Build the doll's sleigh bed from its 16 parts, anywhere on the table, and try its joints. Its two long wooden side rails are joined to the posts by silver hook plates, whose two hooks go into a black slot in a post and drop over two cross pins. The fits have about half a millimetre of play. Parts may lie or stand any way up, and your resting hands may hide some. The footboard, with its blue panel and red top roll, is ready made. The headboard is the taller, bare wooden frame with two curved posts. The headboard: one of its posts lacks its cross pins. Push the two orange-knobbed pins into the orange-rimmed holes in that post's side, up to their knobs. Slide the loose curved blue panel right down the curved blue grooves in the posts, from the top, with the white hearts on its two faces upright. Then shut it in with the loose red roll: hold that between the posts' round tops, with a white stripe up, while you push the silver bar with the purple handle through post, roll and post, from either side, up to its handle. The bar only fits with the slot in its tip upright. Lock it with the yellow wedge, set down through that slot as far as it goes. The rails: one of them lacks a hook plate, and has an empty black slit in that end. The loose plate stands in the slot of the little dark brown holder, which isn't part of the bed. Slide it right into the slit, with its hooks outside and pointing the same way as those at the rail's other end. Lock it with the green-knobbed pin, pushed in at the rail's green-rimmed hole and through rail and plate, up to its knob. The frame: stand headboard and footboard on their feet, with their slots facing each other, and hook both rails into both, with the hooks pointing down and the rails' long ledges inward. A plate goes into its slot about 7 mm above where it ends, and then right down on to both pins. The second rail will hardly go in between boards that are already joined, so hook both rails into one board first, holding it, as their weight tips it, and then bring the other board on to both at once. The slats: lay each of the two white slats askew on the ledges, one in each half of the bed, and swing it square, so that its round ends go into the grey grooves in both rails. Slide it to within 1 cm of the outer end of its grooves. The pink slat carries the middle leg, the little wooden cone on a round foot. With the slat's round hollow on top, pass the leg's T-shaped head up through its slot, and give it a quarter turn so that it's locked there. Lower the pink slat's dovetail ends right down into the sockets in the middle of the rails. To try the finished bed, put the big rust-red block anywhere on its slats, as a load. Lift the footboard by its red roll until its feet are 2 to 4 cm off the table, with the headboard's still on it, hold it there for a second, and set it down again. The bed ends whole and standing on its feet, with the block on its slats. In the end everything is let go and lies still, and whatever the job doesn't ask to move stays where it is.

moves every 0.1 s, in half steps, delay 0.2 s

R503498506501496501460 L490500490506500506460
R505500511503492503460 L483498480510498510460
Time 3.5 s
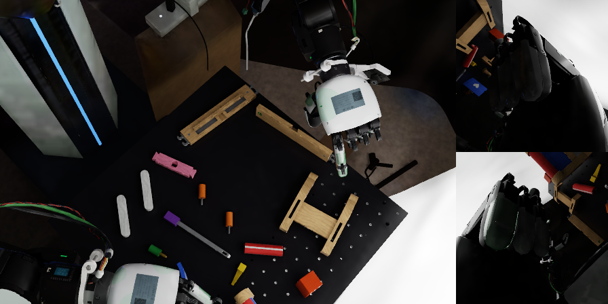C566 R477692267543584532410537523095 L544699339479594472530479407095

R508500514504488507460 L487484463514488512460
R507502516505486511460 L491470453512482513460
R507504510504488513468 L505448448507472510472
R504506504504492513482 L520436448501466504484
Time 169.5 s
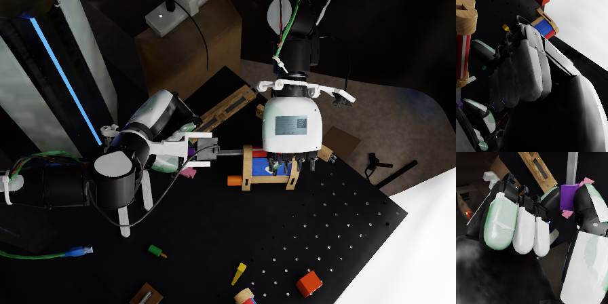C566 R479698334517598493502493400014 L518697335470595501503502400016

R508496500 L493502498
R508496500
L508500500
L510500502
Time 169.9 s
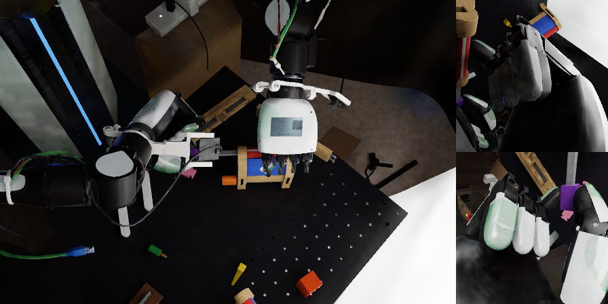C566 R480697334518598493501492400014 L516697335467595501501502400016

L508500503
L507500502
L507500502
L507500502
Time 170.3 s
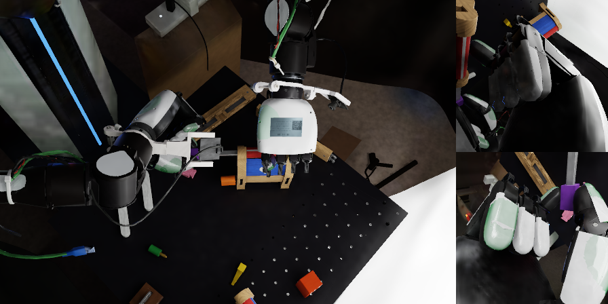C566 R480697334518598493501492400014 L516697335468595502501502400016

L506500500
L504500502
L506500500
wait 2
R508502500
R520502500
R518502502
R518500502 L496500501
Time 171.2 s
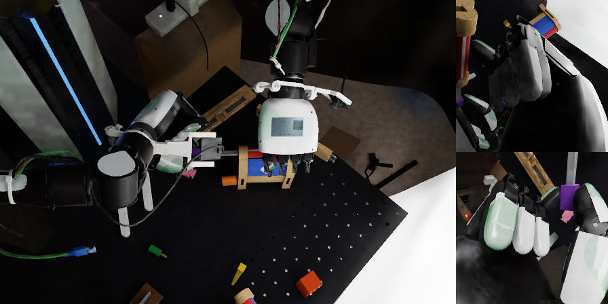C566 R481697334519598493501492400014 L517697335468595501502502400016

R518500502 L490500498
R521500502 L490500498
R518500502 L487500498
R523498501 L486500497
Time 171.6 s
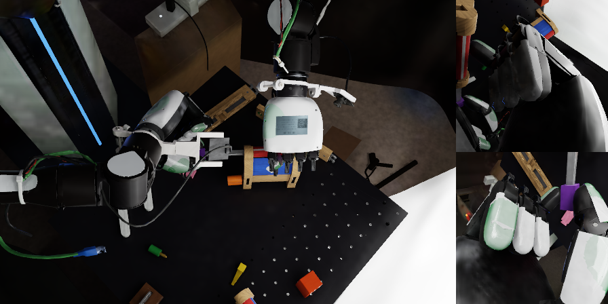C566 R483697334517598493502493400014 L519697335470596501503502400016

R525498501 L484502498
R525498501 L493502498
R514500503 L508500500
R506500503 L514498503
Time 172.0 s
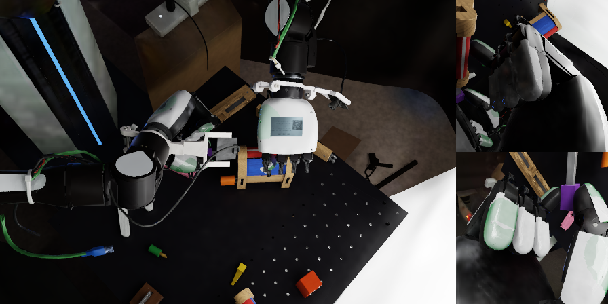C566 R487697334518598493501493400014 L515697335467594502501502400016

L514500503
L513500502
L510500502
L507500502
L506500500
L506500500
hold
R504502502
R511502500
R514502500
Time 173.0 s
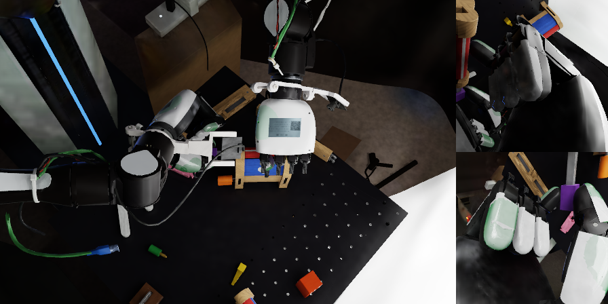C566 R489697334519598493501492400014 L515697335467594502501502400016

R516502502
R516502502
R513500502
R507500502
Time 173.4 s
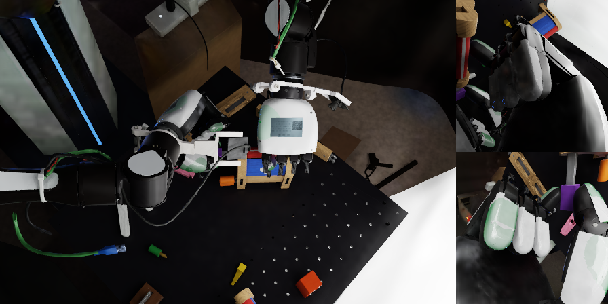C566 R491697334519598493501492400014 L516697335468595502501502400016

hold
hold
hold
R504502499 L496500501
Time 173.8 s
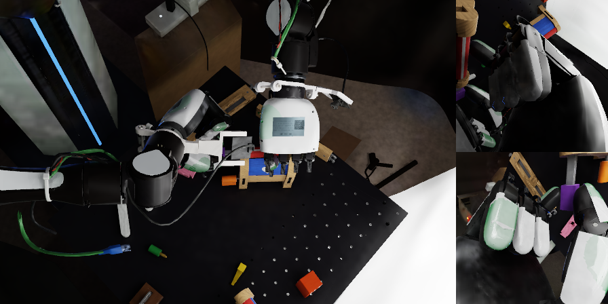C566 R492697334519598493501492400014 L517697335468595501502502400016

R507502499 L493500501
R510500499 L490498501
R510500499 L490498501
R507500499 L490498501
R506500497 L493500501
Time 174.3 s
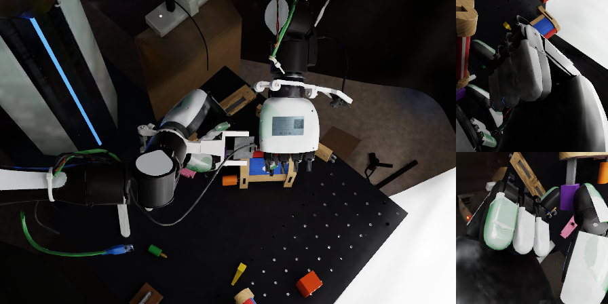C566 R493697334518598493502493400014 L517697335469595501502502400016

hold
hold
hold
hold
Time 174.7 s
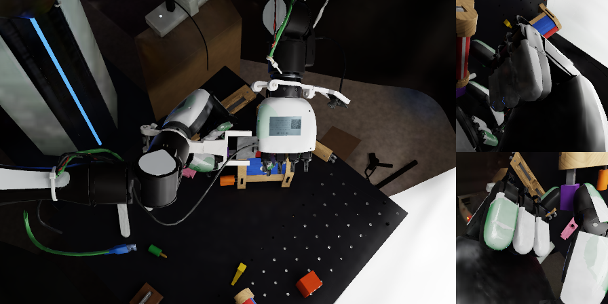C566 R494697334518598493502493400014 L516697335469595501502502400016

R507500499
R516500499
R523500498 L497500500
R524500499
R521500499 L497500500
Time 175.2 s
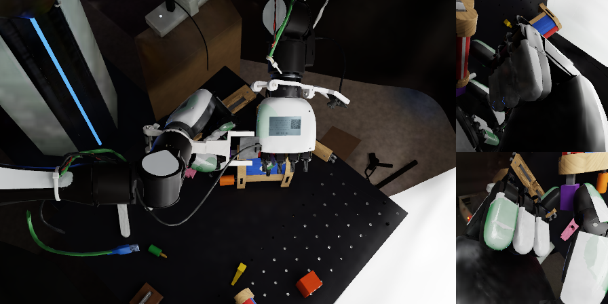C566 R495697334518598493502493400014 L516697335468595501502502400016

R513504502 L497502500
R508506500 L497502500
R507506502 L494504503
R506506506 L494504506
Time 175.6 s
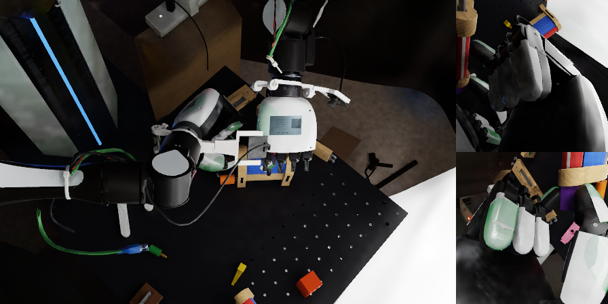C566 R498697335518598494502493400014 L516697335469595501502502400016

R504506507 L493502507
R504506507 L491502505
R504504504 L491502503
R504504502 L492502500
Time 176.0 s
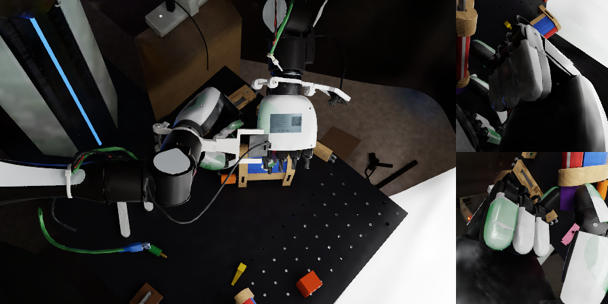C566 R498697335518598494502493400014 L516697336470595501502501400016

R504504502 L492500500
R503504500 L493500498
R504504499 L492500497
R504502499 L492502497
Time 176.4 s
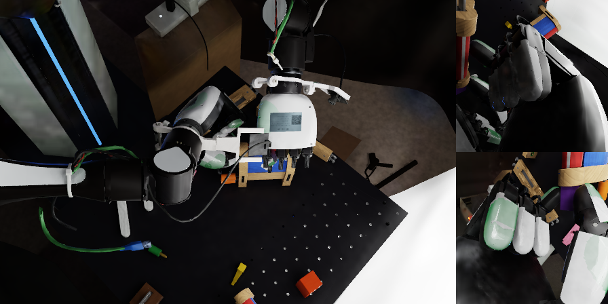C566 R498697336518598494502493400014 L516697337470595501502501400016

R504502499 L492500497
L493500498
L493500498
L493500498
L493500498
L493500498
L494500497
L494500497
L496500498
L496500498
L496500498
L496500498
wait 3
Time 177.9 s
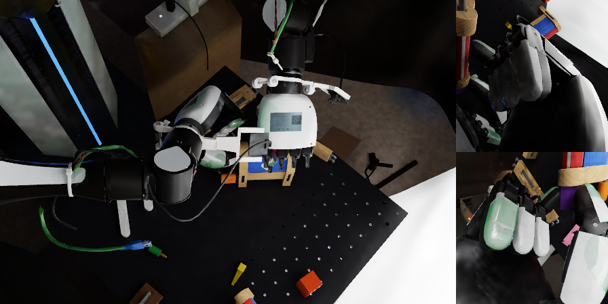C566 R498697336518598494502493400014 L516697337470595501502502400016

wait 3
R501502499500500500515
R501502499500500500515
R501502499500500500512
R500500500500500500507
R500500500500500500506
R500500500500500500506
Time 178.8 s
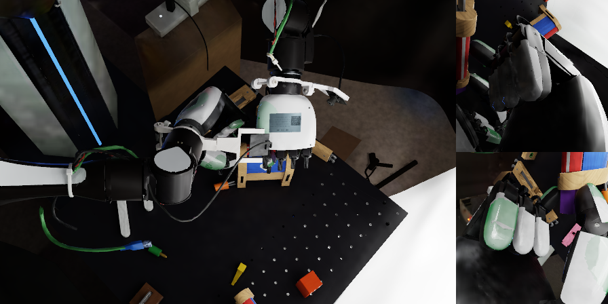C566 R499698336518598493501493400018 L516697337469595501502501400016

R500500500500500500505
R482494498500500500505 L503502503
R463488496500500500505 L506504503
R452494496507504499505 L504504504
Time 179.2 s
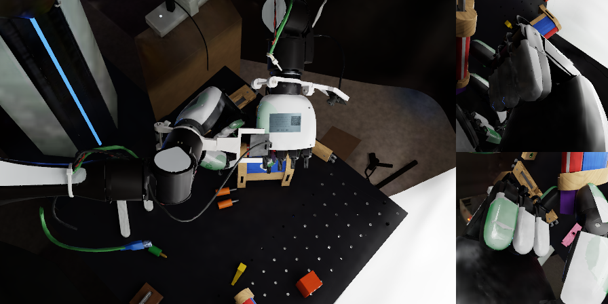C566 R499698336519598493501493400018 L516697337469595501502501400016

R448500495513508499505 L513506507
R454516489520516498505 L527506508500496492490
R458528485526520495505 L537506509499494490490
R464540479526526495505 L539504509499494490490
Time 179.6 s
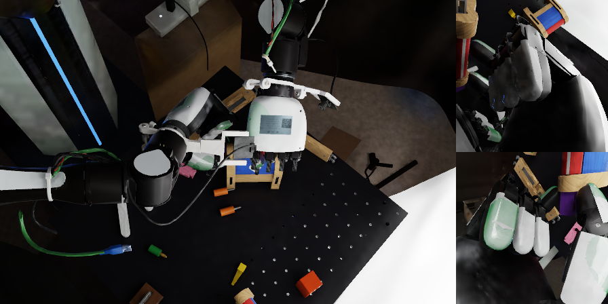C566 R494698336522597496497497400019 L511697336464593502499502400016

R468546478524528496505 L539504509500494489490
R471548478524530496500 L541504511500494489490
R472550480524532496500 L539504512500494489490
R473548489526530498478 L534504509500494492490
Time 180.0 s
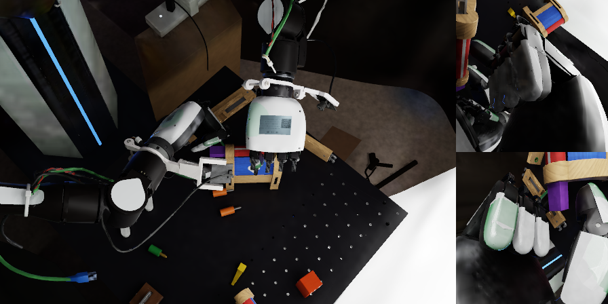C566 R491703333532594508480515403019 L510697336464593501499501400016

R470556492524528499478 L530504508500496492490
R471566487521530502487 L525504506500496492490
R469576482518532508500 L525506509502496493490
R471574478512526516500 L532508513504498490490
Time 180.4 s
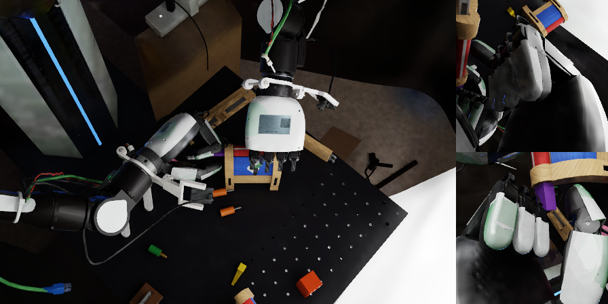C566 R491705334546587520468537413005 L510697335463593500500500400016

R474580475509524521500 L536512521506498489490
R475582471508526523500 L539514524506498489490
R475588468509526524500 L539516526507496490490
R475592465508526528500 L540518528507496490490
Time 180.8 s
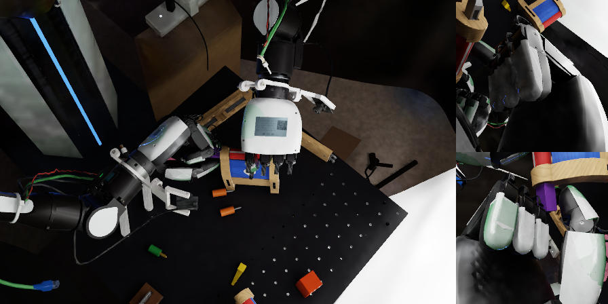C566 R491705334556579523464549420000 L508695333463593498499498400016

R475592465505524531500 L543520531507498487490
R475598463503526533500 L543522534510498488490
R477604461506528533500 L544522535510496488490
R477604461503526535500 L547524535509496486490
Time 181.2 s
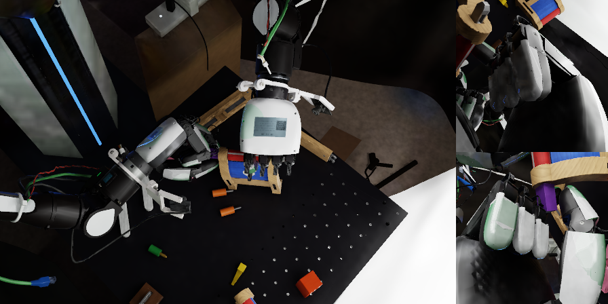C566 R490705334562575525463555425000 L507695332461592497500496400016

R475604460499522540500 L549524537509498486490
R477602458495520541500 L550526538510498488490
R477602458493520542500 L550526538512496486490
R476602457492520541500 L549526537512496486490
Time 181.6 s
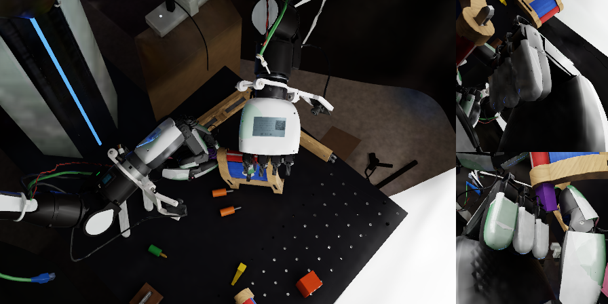C566 R490706334564571527462561430000 L507694331461592496500495400016

R476602457492520541500 L549526537510498485490
R476602457492520541500 L549526537510498485490
R476602457492520541500 L549526537510498485490
R477602456492520541500 L549526537510498485490
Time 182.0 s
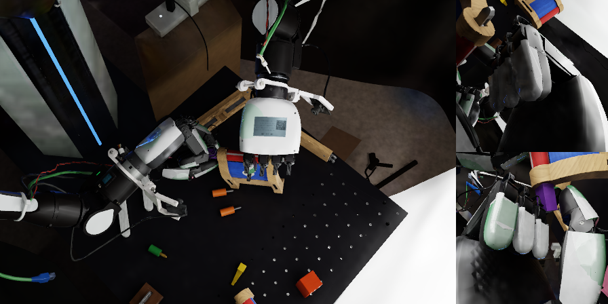C566 R490706334564571527462561430000 L507694332460592496500496400016

R476602457492518541500 L549526537510498485490
R477602456492518541500 L549526537510498485490
R477602456492518541500 L549526537510498485490
R476602457492518541500 L549526537510498485490
R477602456492518541500 L549526537510498485490
R500500500500500500500 L500500500500500500490
hold
R499510496 L507504504
R499512496503502506500 L508504506
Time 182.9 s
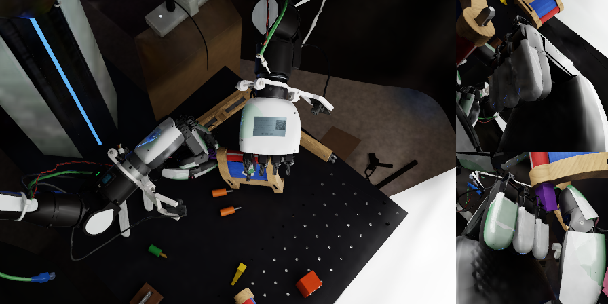C566 R490706334565571528462561431000 L507694332460592496500496400016

R499512496503502506500 L508504506
R493510504503502506500 L508504506
R488508511503502506500 L508504506
R483506517503502506500 L508504506
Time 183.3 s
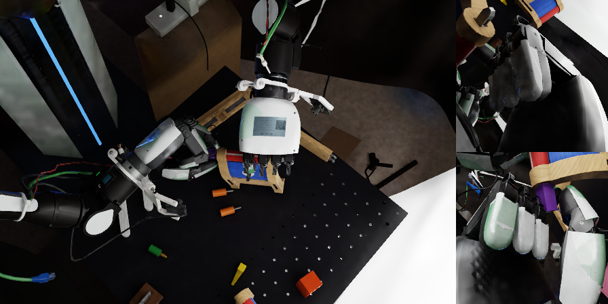C566 R490706334565571527462561430000 L507694332460592496500496400016

R477504522504502507500 L508504503
R465500527507500507500 L508504503
R454498530507496504500 L508504503
R441494528507492502528 L517506506500498500490
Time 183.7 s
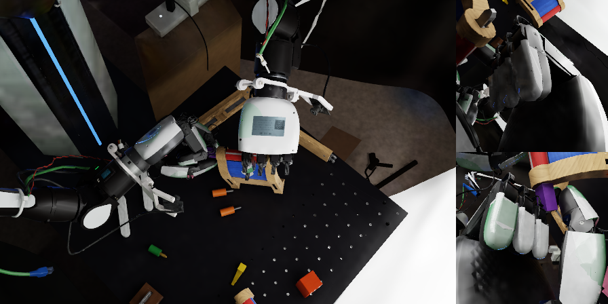C566 R490706335565573523458559431000 L506694332460592497499496400016

R436490525508492500528 L528510509
R435484498507492499523 L539512509497496500490
R447478456507500499514 L520508506495498513490
R470476451503504497510 L504500499495498513490
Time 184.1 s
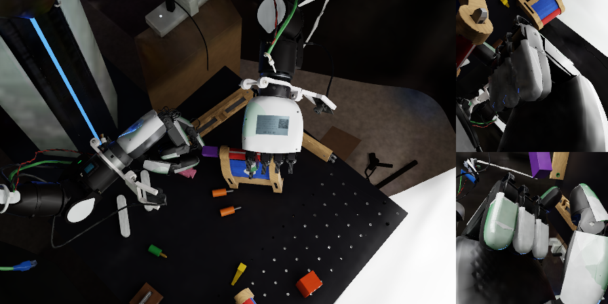C566 R480708339562574526459558429014 L509695333461592497499496400016

R470474446503504497507 L503500497495498513490
R465472443504500496506 L502498496494500514490
R463472444504500496506 L499500496495500515490
R469474441503504497505 L503498494495500515490
